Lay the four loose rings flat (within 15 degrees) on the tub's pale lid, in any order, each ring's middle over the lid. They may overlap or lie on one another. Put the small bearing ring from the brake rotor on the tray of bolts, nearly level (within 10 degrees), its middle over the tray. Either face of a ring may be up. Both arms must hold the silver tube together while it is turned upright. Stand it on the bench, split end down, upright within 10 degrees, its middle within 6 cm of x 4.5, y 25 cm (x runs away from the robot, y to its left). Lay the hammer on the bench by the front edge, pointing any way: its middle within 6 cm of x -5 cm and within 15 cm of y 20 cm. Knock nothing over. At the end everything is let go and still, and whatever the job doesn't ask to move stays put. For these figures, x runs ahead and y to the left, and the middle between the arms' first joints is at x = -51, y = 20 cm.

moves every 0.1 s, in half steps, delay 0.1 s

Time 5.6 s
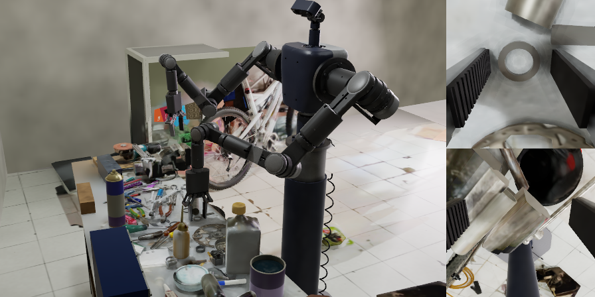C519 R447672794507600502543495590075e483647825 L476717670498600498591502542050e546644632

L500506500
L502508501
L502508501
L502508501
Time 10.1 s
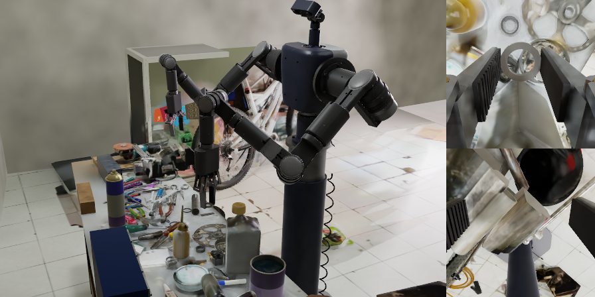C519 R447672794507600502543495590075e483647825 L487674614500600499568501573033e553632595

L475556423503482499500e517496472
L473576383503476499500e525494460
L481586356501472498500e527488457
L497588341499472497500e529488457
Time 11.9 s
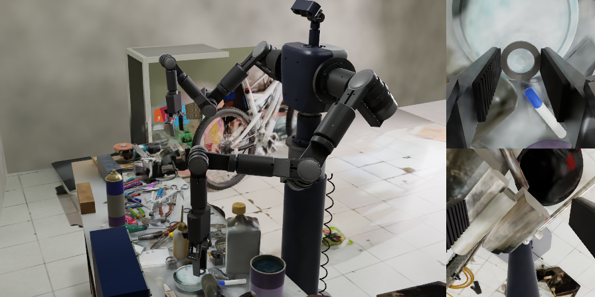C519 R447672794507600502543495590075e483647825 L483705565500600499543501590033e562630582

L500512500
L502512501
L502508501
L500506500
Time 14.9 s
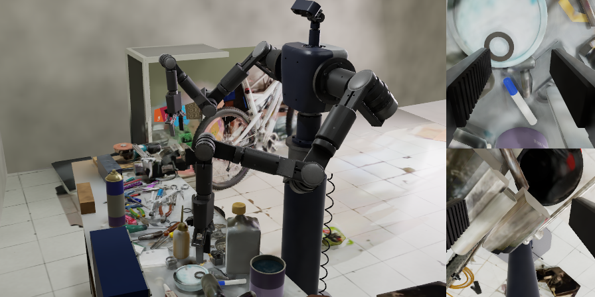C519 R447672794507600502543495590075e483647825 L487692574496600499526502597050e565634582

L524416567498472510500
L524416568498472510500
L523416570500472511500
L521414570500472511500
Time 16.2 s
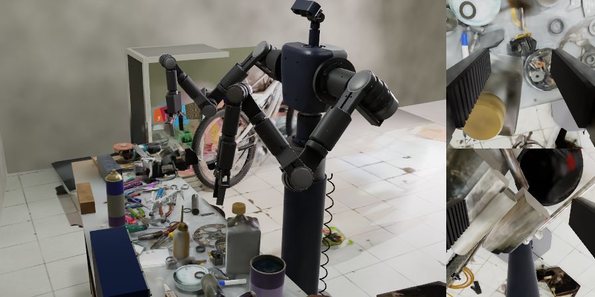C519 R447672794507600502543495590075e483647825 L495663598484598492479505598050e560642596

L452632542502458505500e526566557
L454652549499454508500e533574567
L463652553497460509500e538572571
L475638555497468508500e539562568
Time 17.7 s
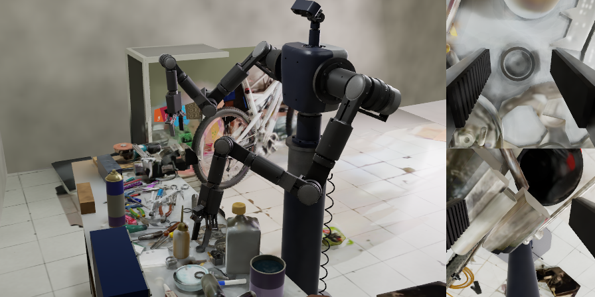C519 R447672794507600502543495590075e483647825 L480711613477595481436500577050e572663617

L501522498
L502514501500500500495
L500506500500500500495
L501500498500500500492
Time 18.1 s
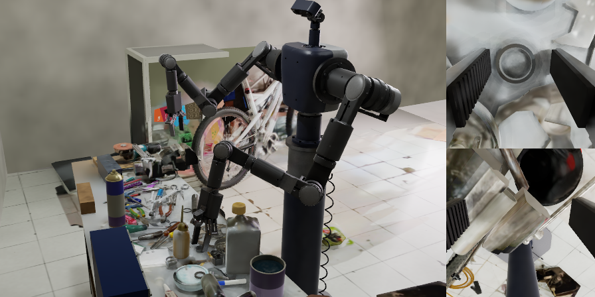C519 R447672794507600502543495590075e483647825 L480714614478596481436500577045e573664617

L501500498498500499492
L500500500498500499492
L499500502500500500492
L500500500500500500492
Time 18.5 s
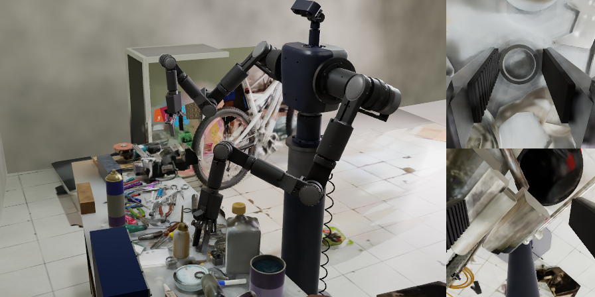C519 R447672794507600502543495590075e483647825 L480714613478596481436501577035e573664617

L501500498500500500492
L500500500500500500492
L500500500500500500495
L500500500500500500495
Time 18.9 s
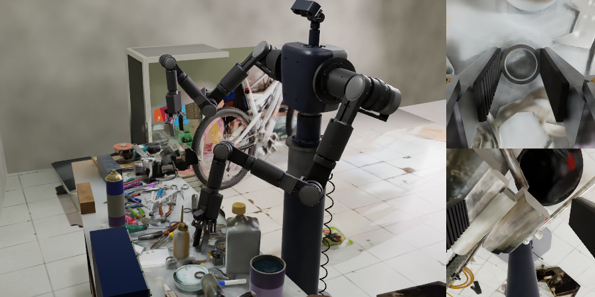C519 R447672794507600502543495590075e483647825 L480714613478596481436501577032e572663617

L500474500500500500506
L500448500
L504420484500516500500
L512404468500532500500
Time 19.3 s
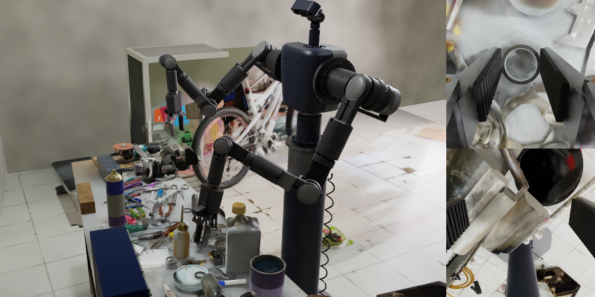C519 R447672794507600502543495590075e483647825 L482705613478596483441501581032e571661614

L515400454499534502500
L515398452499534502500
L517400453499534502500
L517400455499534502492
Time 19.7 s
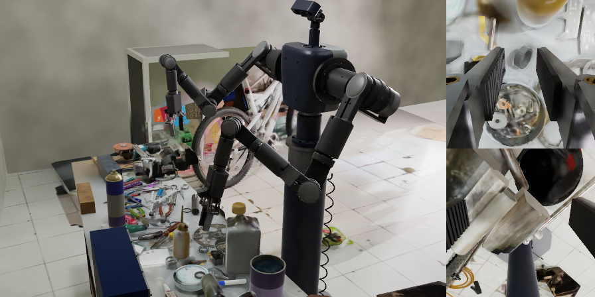C519 R447672794507600502543495590075e483647825 L486685605475596489466501594027e569655603

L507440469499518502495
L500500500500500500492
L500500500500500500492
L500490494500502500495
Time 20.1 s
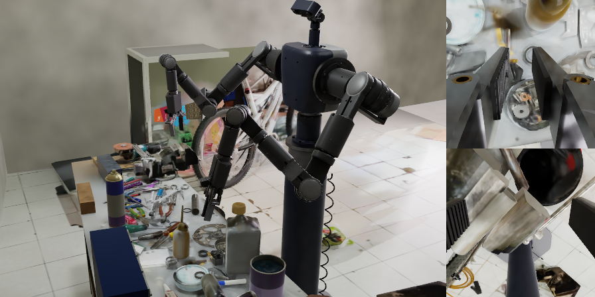C519 R447672794507600502543495590075e483647825 L487678602474596491473501596017e568651598

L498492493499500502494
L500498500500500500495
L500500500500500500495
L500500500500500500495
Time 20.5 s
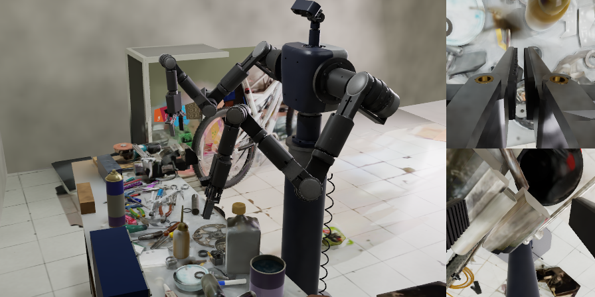C519 R447672794507600502543495590075e483647825 L487677601473596491473501596004e568650597

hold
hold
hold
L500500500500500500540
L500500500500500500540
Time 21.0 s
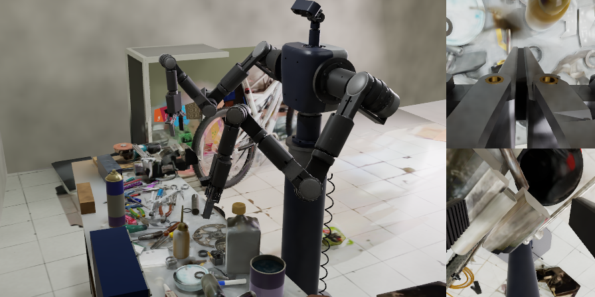C519 R447672794507600502543495590075e483647825 L487677601473596491473501596003e568650597

L500500500500500500540
L500500500500500500522
L500500500500500500509
hold
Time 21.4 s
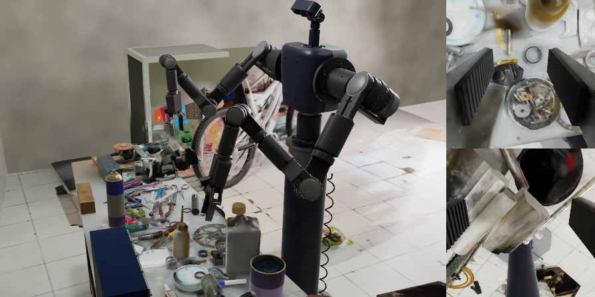C519 R447672794507600502543495590075e483647825 L487677601473596491473501596047e568650597

hold
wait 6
L497508501500504500500e503502499
L492530505499516497500e510506497
L485558512500530496500e517510494
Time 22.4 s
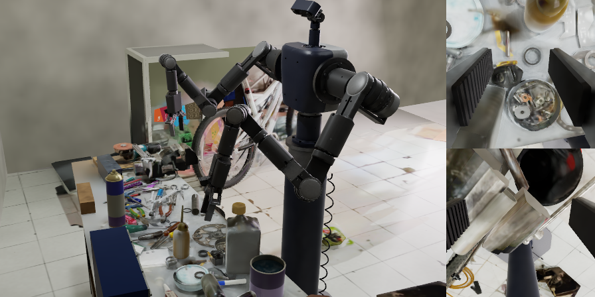C519 R447672794507600502543495590075e483647825 L486678601473596492476502597047e568651597

L484582513500538496500e527514491
L491596514500542494500e532516488
L497602514500542494500e531516490
L500592511500536496500e529514491
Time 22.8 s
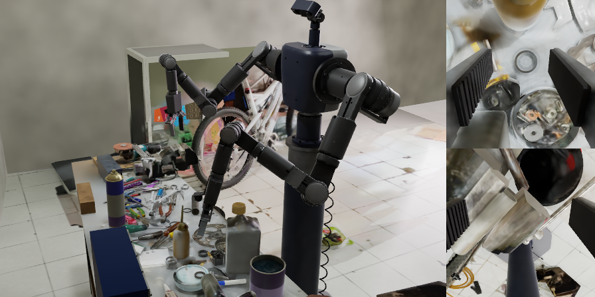C519 R447672794507600502543495590075e483647825 L482697605474597501511502599047e574653595

L504578508499528497500e524512492
L506548502499516497500e517508495
L507520498e505502498
L500506500
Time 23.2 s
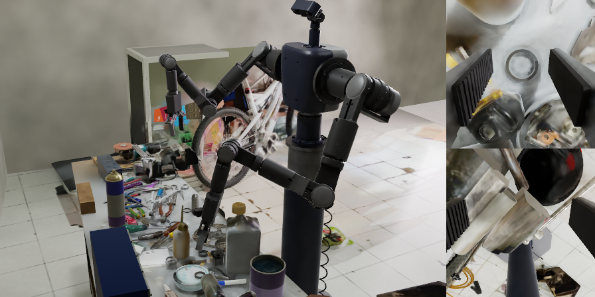C519 R447672794507600502543495590075e483647825 L482708606476597504524502597047e577655594

L500500500
hold
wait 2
L504506501
L508510503
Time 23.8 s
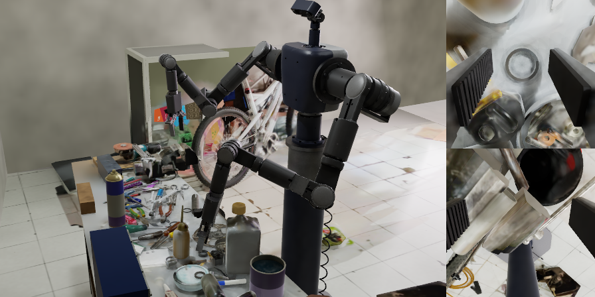C519 R447672794507600502543495590075e483647825 L483709606476597504524502597047e578656594

L506514502
L502516501
L502510501
L503508499
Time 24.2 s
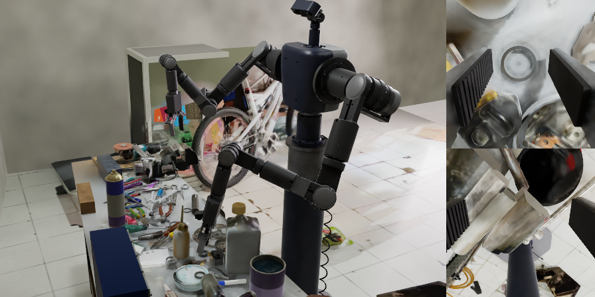C519 R447672794507600502543495590075e483647825 L483711607476597504524502597047e579656594

L501510498
L500512500
L500510500
L502508501
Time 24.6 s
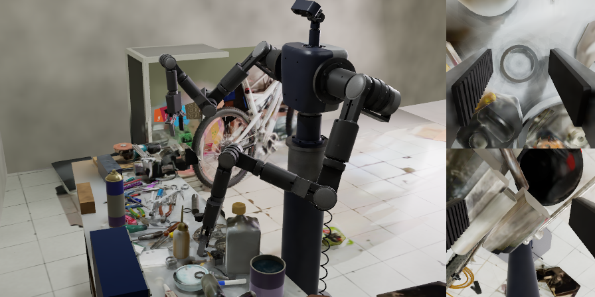C519 R447672794507600502543495590075e483647825 L483713607476597504524502597047e579657595

L502508501
L500508500
L500506500
L502506501
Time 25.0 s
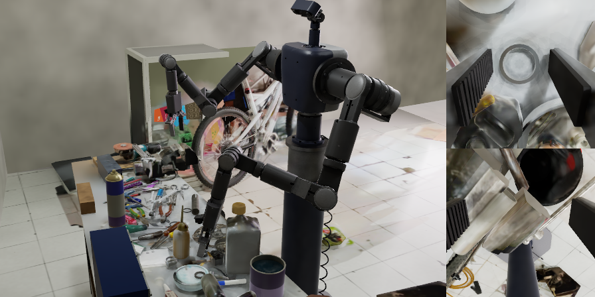C519 R447672794507600502543495590075e483647825 L483714607476597504524502597047e580657595

L502506501
L501506498
L500504500
L500504500
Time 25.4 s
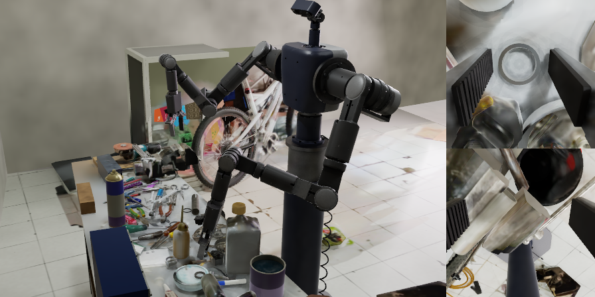C519 R447672794507600502543495590075e483647825 L483715607476597504524502597047e580657595

L500504500
L502506501
L500500500
L500500500
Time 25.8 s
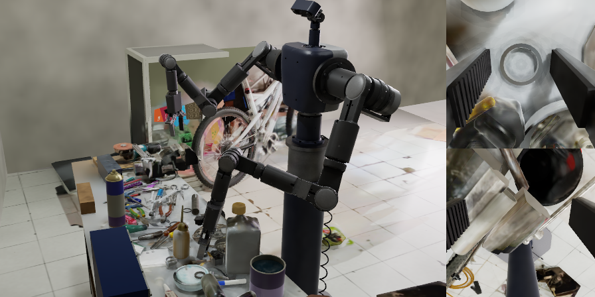C519 R447672794507600502543495590075e483647825 L483715606476597504524503597049e580658595

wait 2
L502498501502500501495
L504494500503500499495
L504496500501500498492
L502498501500500500492
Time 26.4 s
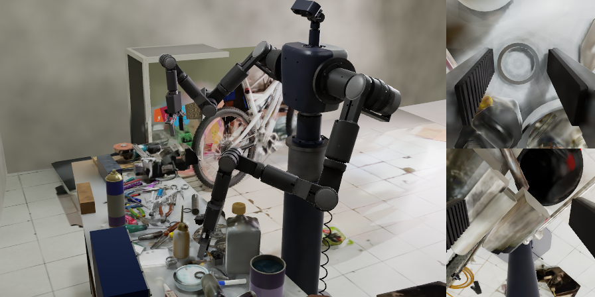C519 R447672794507600502543495590075e483647825 L483715607476597505525501597044e580657595

L500500500500500500492
L500500500500500500492
L500500500500500500492
L500500500500500500492
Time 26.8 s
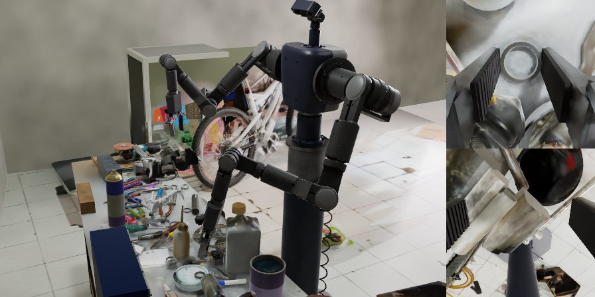C519 R447672794507600502543495590075e483647825 L483715606476597504524502597034e580657594

L500500500500500500492
L500500500500500500495
L500500500500500500495
L500476500500500500506
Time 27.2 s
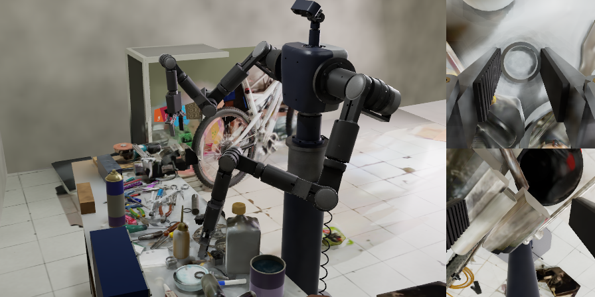C519 R447672794507600502543495590075e483647825 L483715606476597504524502597032e580657594

L500450500
L488438464500506500500
L477440430500512500500
L472438409499510502500
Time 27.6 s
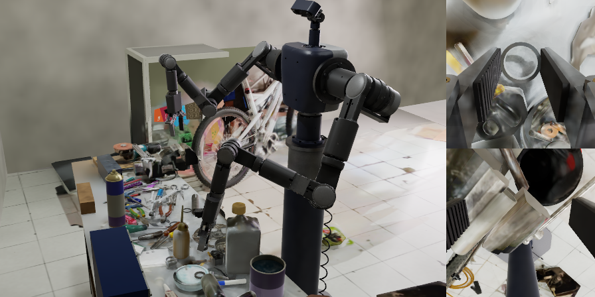C519 R447672794507600502543495590075e483647825 L482705601478597507530501595032e577651590

L471434404499510502500
L482458440
L491484478
hold
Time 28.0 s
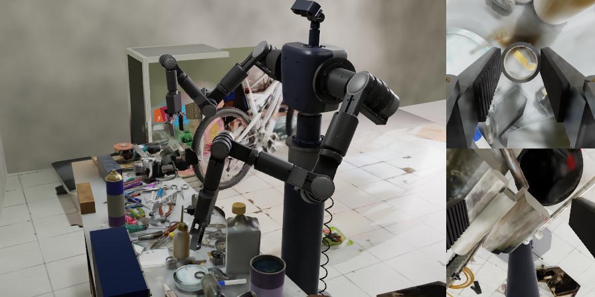C519 R447672794507600502543495590075e483647825 L479696588477597507534501594032e573643584

hold
hold
L494502493e494494500
L479510475501506498500e482482496
L464516453501508498500e470466495
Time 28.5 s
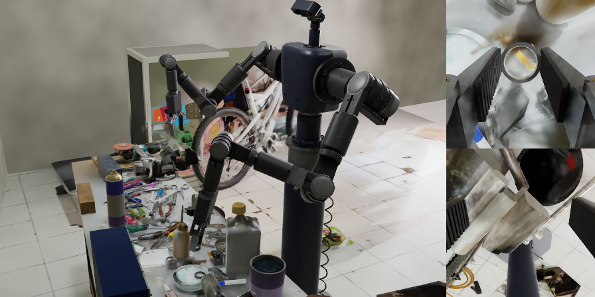C519 R447672794507600502543495590075e483647825 L478697587478597507535501594032e572642583

L456516435501508498500e464456493
L461516432500508500500e464452493
L471514440500504500500e472460494
L483506460e480472497
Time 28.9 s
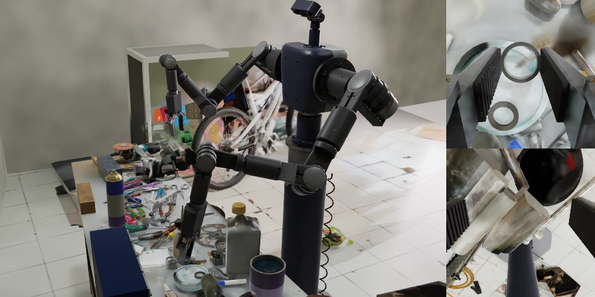C519 R447672794507600502543495590075e483647825 L469702573479597509542501591032e566634582

L493500485e492488499
hold
hold
hold
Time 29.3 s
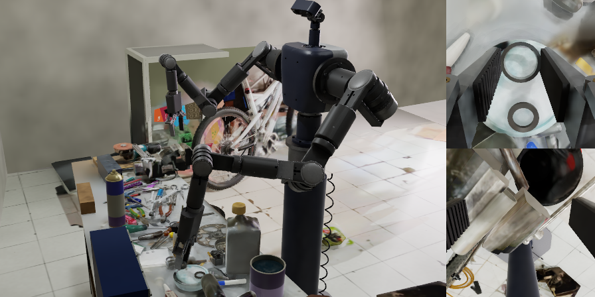C519 R447672794507600502543495590075e483647825 L468702571479597509542500591032e564632582

hold
L500508500
L498516499
L500520500500502500500
L502520501
L502516501
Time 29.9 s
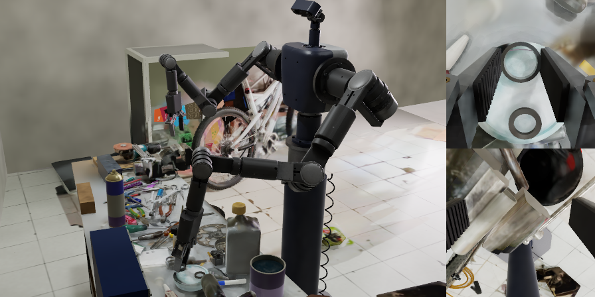C519 R447672794507600502543495590075e483647825 L468705571479597510543500590032e564632582

L502512501
L502506501500500500514
L500502500500500500513
L500502500500500500510
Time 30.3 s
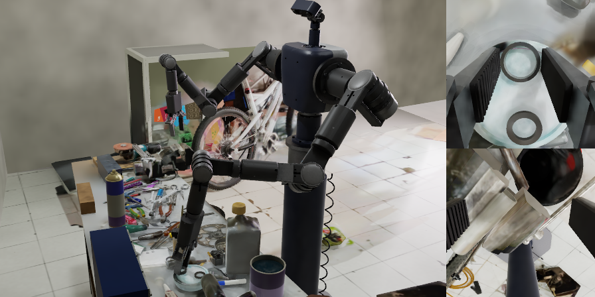C519 R447672794507600502543495590075e483647825 L468707571479597510543500590042e564633582

hold
hold
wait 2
L500480500
L500460500
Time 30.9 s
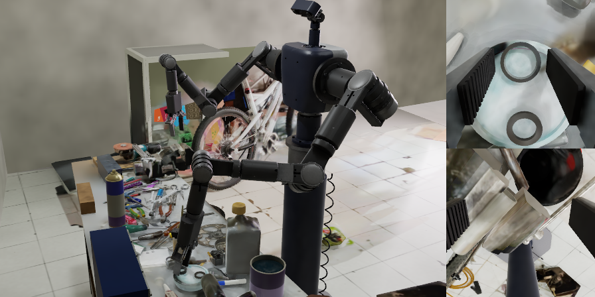C519 R447672794507600502543495590075e483647825 L468707571479597510543500590043e564632583

L482438521498508499511
L465424543496516499511
L454414555494518498508
L453410559494518498500
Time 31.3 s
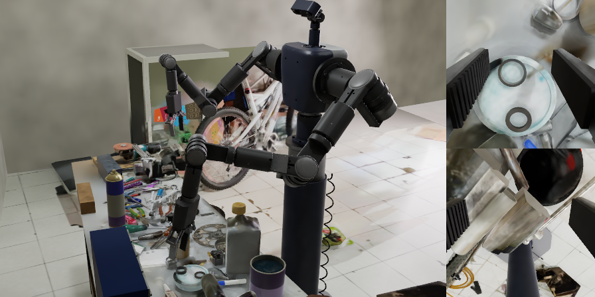C519 R447672794507600502543495590075e483647825 L464692578482598509550501586052e557625585

L452406561496518499500
L452408561496518499500
L452408561494518498500
L453406564494518498500
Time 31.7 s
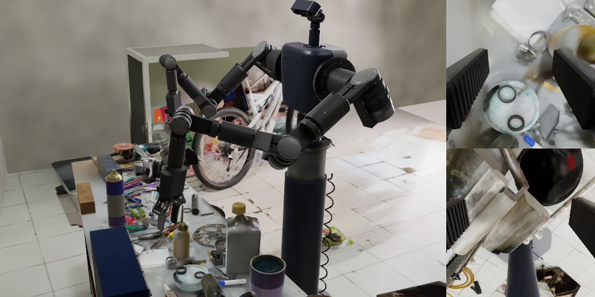C519 R447672794507600502543495590075e483647825 L455674591486599508561503579052e545610592

L458414557494518498500
L462424550495518496500
L479456528498510499500
L490480511
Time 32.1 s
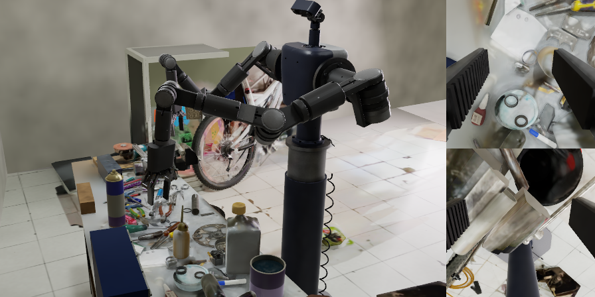C519 R447672794507600502543495590075e483647825 L448661600488599507570503571052e537597600

hold
hold
hold
L500536530497506497500e492516521
L499622606491524490500e480562571
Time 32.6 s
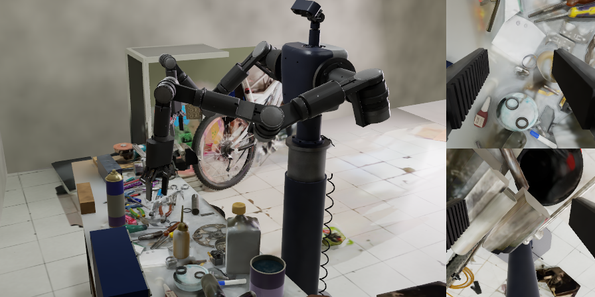C519 R447672794507600502543495590075e483647825 L448661601488599506571504571052e536597604

L509704700485544484500e473606631
L514644652492532488500e484574594
L529634675495536492500e499576600
L536654714493546495500e506588628
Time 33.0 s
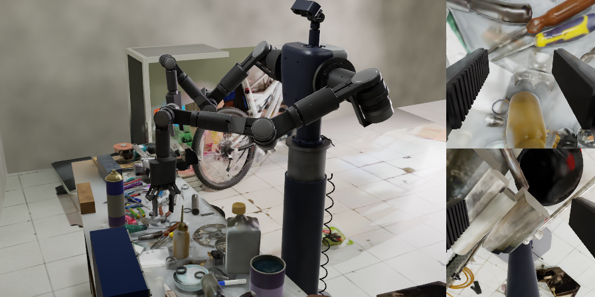C519 R447672794507600502543495590075e483647825 L449694633496600498587505549052e533613624

L543622695500536494500e510568610
L527552595501516496500e506528553
L506510524
hold
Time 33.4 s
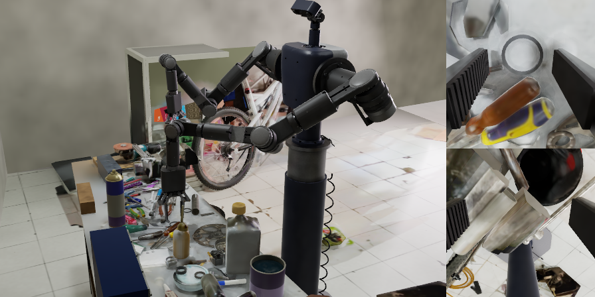C519 R447672794507600502543495590075e483647825 L454710659499600498594502534052e534622638

hold
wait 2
L503504503
L504510508
L502516505
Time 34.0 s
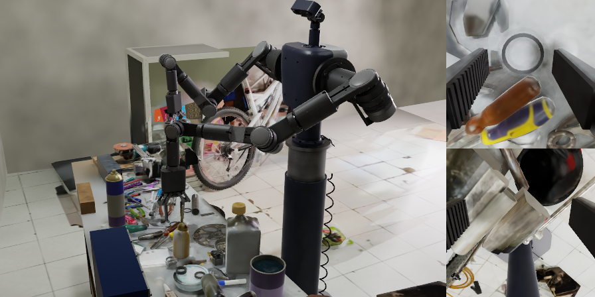C519 R447672794507600502543495590075e483647825 L455710659499600498594502534052e534622638

L502516501e497494490
L502510501e497492486
L499506491
L499508497
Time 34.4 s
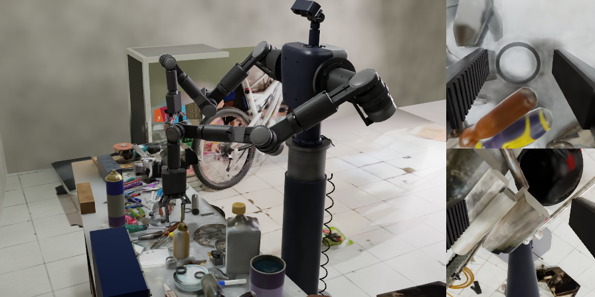C519 R447672794507600502543495590075e483647825 L455713660498600498594502534052e533622637

L501510498
L500510500
L500508500
L502508501
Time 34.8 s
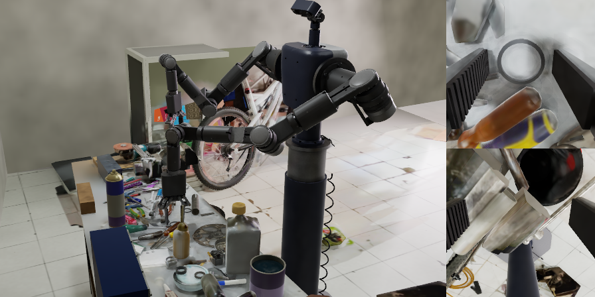C519 R447672794507600502543495590075e483647825 L455715659498600498594502534052e533622637

L502508501
L500506500
L500506500
L500506500
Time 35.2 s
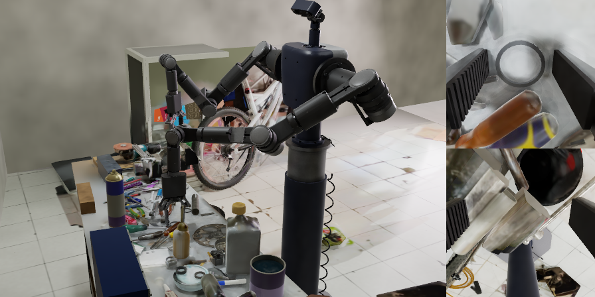C519 R447672794507600502543495590075e483647825 L455716659498600498594502534053e533622638

L500506500
L500500500
hold
hold
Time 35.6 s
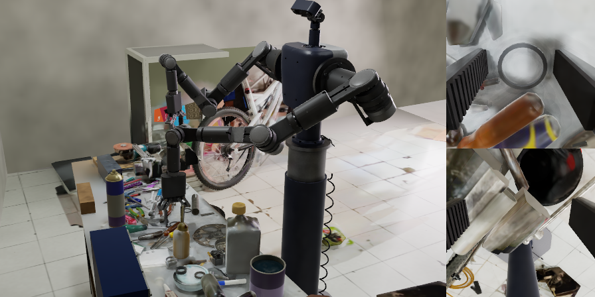C519 R447672794507600502543495590075e483647825 L454716659498600498594503534054e533621638

hold
hold
L503498499
L503492497
